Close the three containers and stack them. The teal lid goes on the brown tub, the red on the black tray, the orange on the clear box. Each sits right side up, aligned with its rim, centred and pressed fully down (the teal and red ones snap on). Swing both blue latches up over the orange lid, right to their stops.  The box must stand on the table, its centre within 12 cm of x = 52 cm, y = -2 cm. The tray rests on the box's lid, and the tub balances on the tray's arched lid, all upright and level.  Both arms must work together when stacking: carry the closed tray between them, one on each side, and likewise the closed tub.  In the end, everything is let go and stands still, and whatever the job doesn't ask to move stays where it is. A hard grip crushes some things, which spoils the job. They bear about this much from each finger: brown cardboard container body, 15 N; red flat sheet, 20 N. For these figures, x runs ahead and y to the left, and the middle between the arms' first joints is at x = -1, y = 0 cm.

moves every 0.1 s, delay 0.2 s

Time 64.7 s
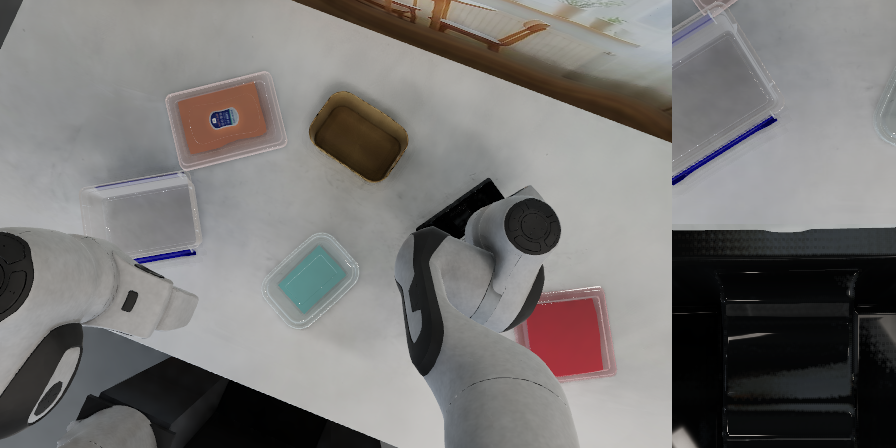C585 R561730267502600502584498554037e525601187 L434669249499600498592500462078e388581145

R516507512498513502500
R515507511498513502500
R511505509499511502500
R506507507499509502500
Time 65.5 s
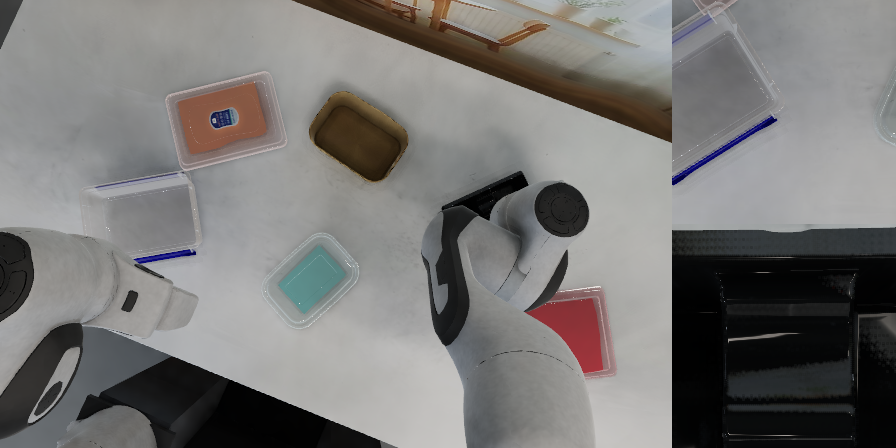C585 R570734271502600501591498541037e529608191 L434669249499600498592500462078e388581145

R499508503499505502500
R499507503499504501500
R498505503500504501500
R498502503500504501500
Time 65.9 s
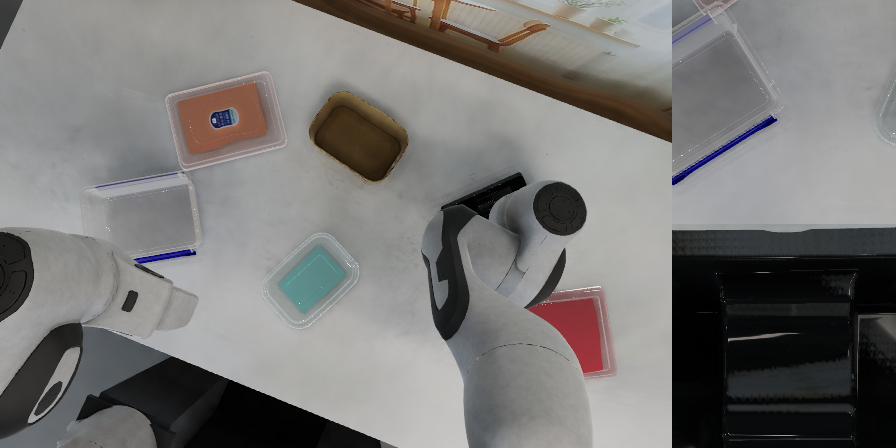C585 R570737271501600500591499540037e529610192 L434669249499600498592500462078e388581145

R498502502500504501500
R498502502500504501500
R498502502500504501500
R498502502500504501500
R498502502500504501500
R498502502500503501500
R498502502
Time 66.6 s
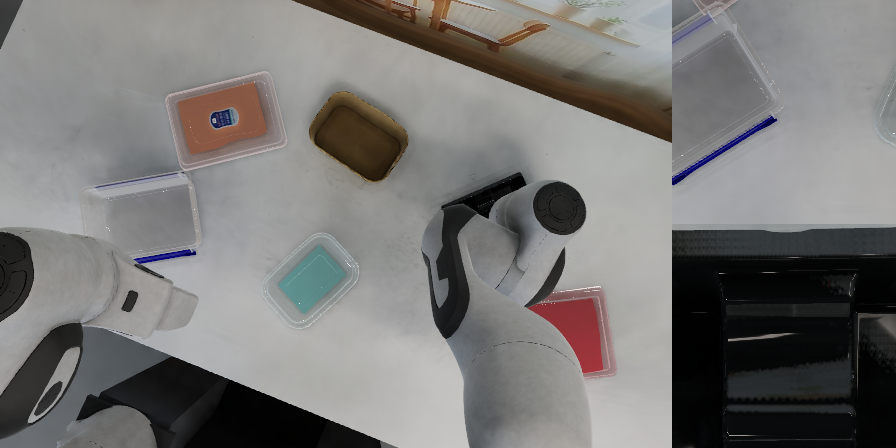C585 R570737271501600500592499539037e529610192 L434669249499600498592500462078e388581145

R498502501
R498502501
R497502501
R497502501
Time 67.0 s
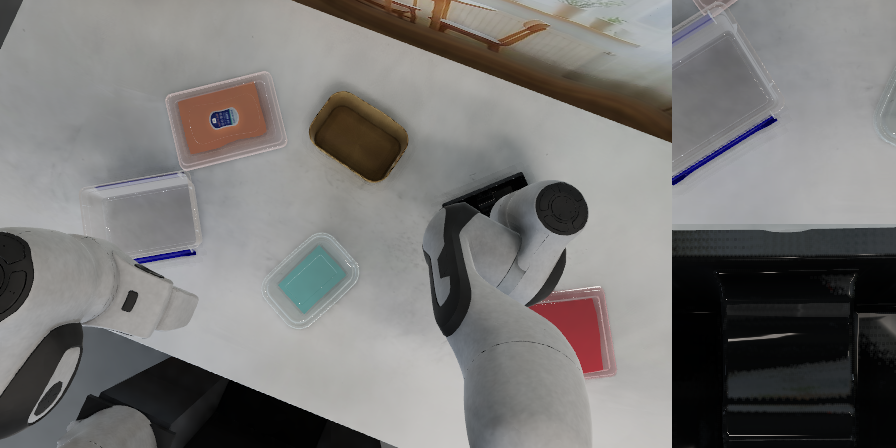C585 R570737272500600501593499538037e529610193 L434669249499600498592500462078e388581145

R497501501499501500521
R497501501499501500521 L500501500
R498494501499501500515
R499486501
R499472501
R499461499
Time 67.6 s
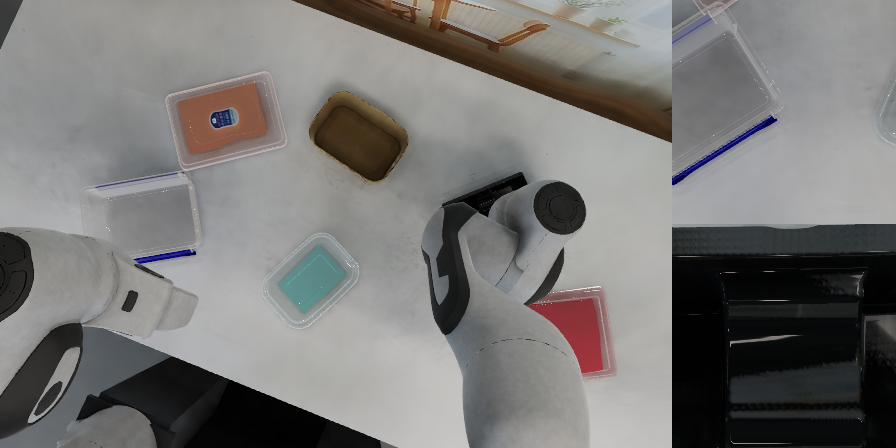C585 R570738272500600501593500537057e529610193 L434669249499600498592500462078e388581145

R497459497 L501503499
R496462495 L502505498500501500500
R496472493 L508515495500503500500
R495482491 L515526492500506500500
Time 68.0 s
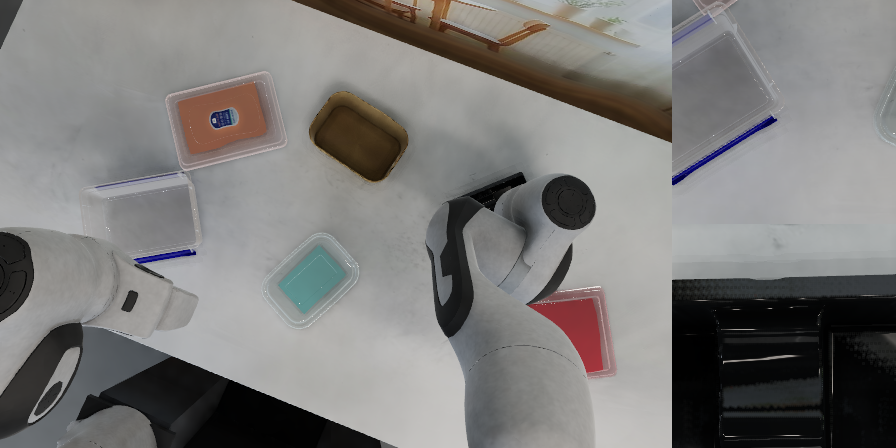C585 R571731274500600502593499537057e528608191 L434669249499600498592500462078e388581145

R495489490 L521538488500508500491
R495491490 L524545486499509500491
R495491490 L524545486499509500500
R495491490 L524545486499509500496
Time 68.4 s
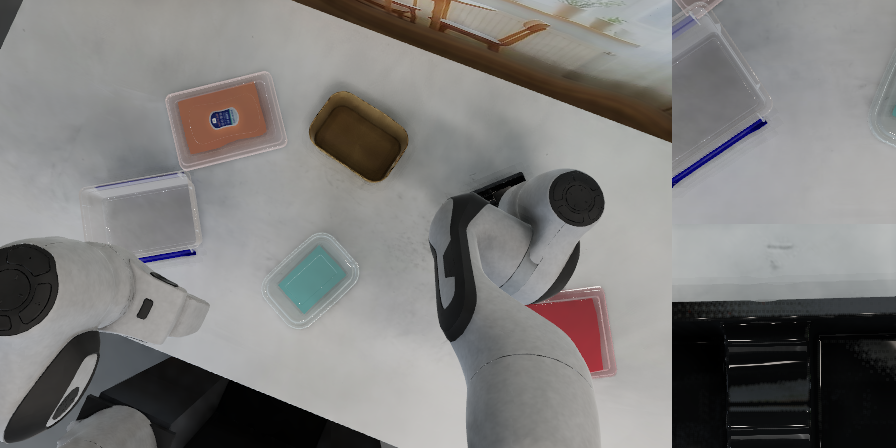C585 R571728274500600502593499537057e528606190 L438676247499600500590501456065e389580148

R495491490 L525545486499509499495
R495491490 L525545486499509499500
R495491490 L525547486498510499500
R495491490 L525548486498510500494
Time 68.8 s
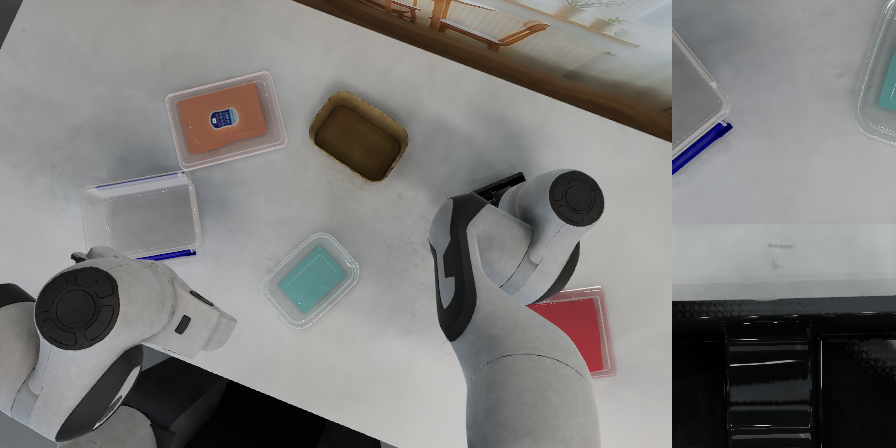C585 R571728274500600502593499537057e528606190 L445688243499600501586501449064e392577155

R496491491 L525547486498510500494
R497492493 L526548486498510500495
R498494496 L526549485498510499500
R499497498 L525549486498510499500
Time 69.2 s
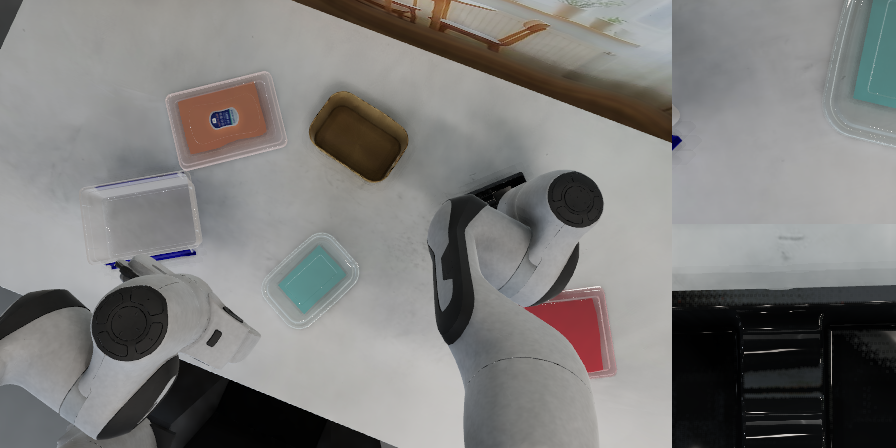C585 R570727272500600500593500537057e527605189 L452699239499600501581502441056e398575166

L525549486498509500500
R501502500 L524549486498509500495
R501503501 L524546487498509500495
R502503501 L519536491498507500500
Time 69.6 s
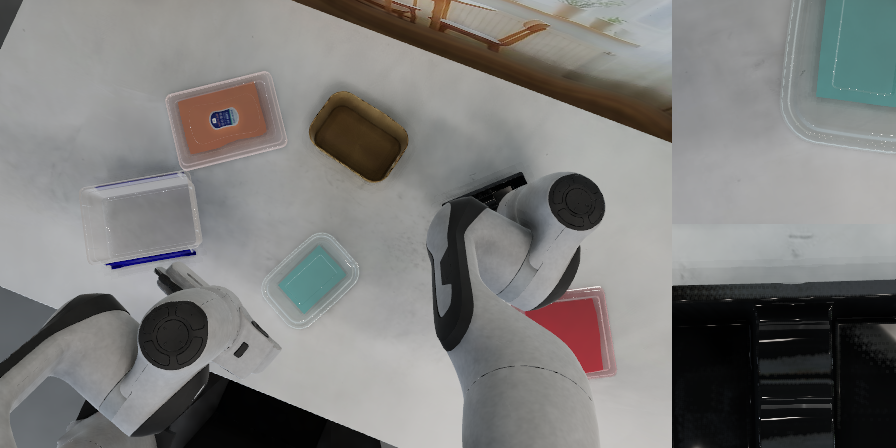C585 R569725271500600500593500537057e526603188 L458711235500600501575501434049e407575177

R502503502 L518531494499506500500
R502502502 L517527497499505500500
R502502502 L516524497499504500500
R502502502 L515522496499503501500
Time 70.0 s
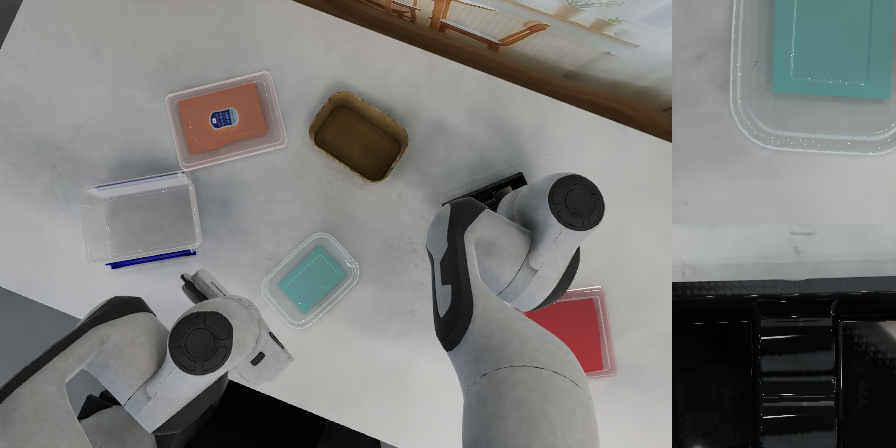C585 R569726271500600500593500537057e526603188 L462720232500600501570500429045e416577187

R502502502 L513520496
R502502502 L511516497500502500500
R502502502 L509515499500501500496
R502502502 L508514499
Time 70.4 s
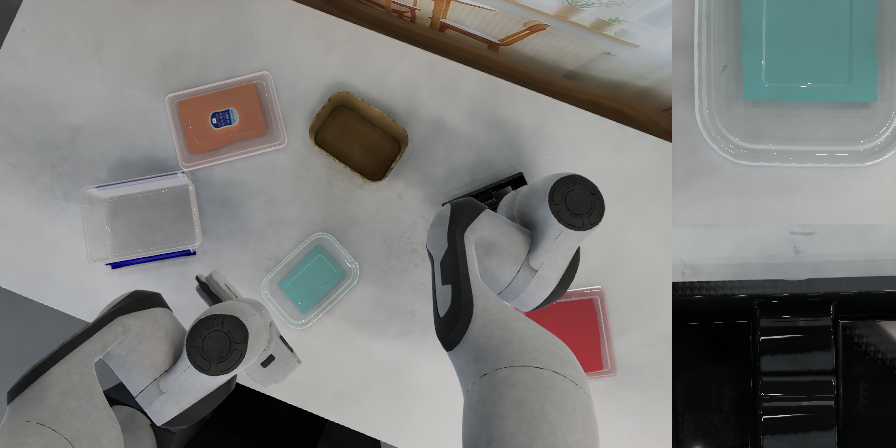C585 R569726271500600500593500536057e526603188 L465724230500600500568500426045e420578192

R502502502 L507514499499501500500
R501502502 L508514499
R501502502 L507513500
R501502502 L506510500
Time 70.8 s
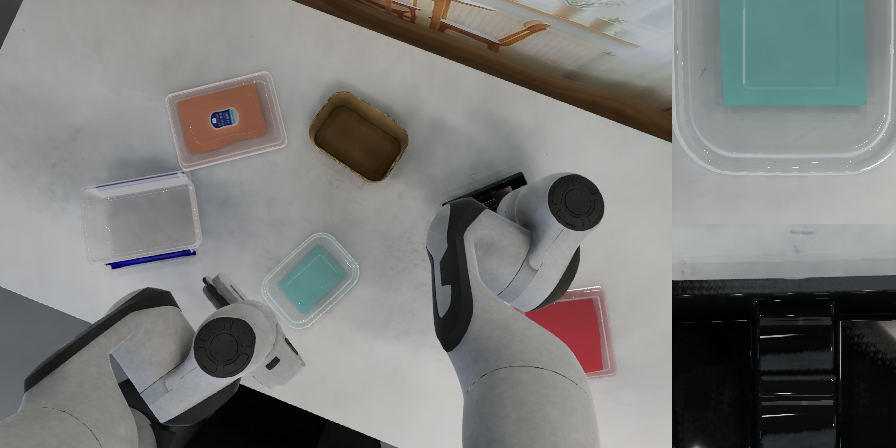C585 R569726271500600500593500537057e526603188 L467727230500600500567500425040e422580195

R501502503 L505508501
R501502503 L503507501
R501502503 L503506501
R501502503 L503506501
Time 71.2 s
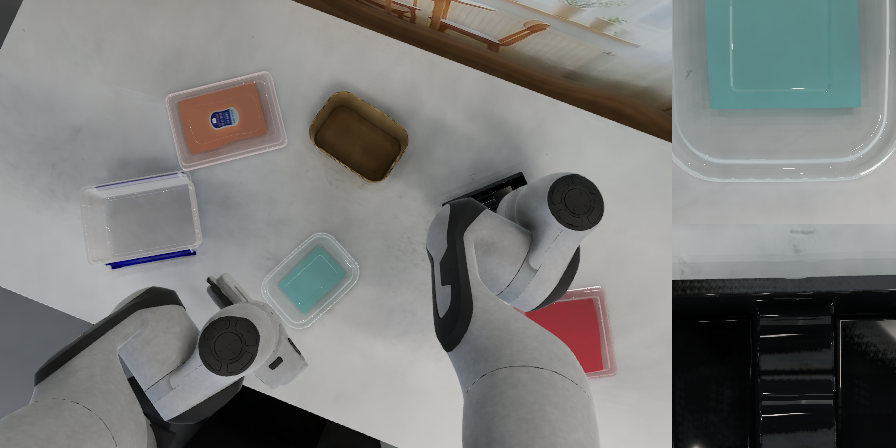C585 R569726271500600500593500537057e526604188 L468728229500600500566500425040e424581196

R501502503 L503505501
R501502503 L503505501
R501502503 L503505501
R501502502 L503505501
R501502502 L502505501
L502505501
L501504501
L501503501
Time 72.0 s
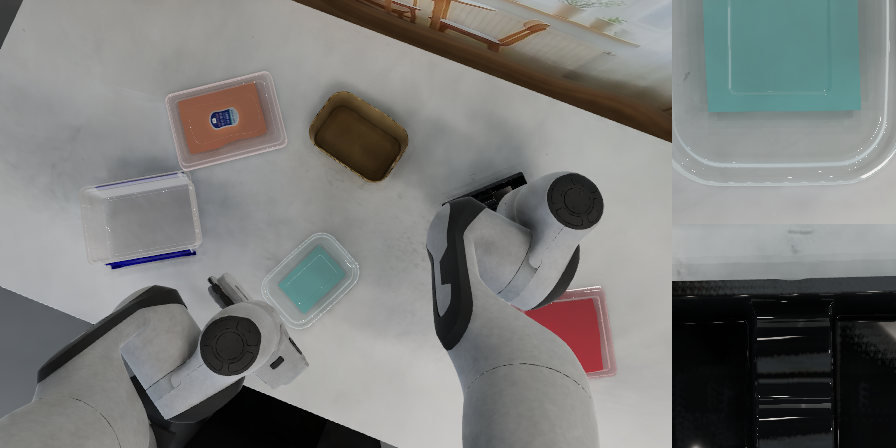C585 R569726272500600500593500537057e527604188 L468728230500600500566500425040e424581197

L501502501
L501502501
L501502501
hold
hold
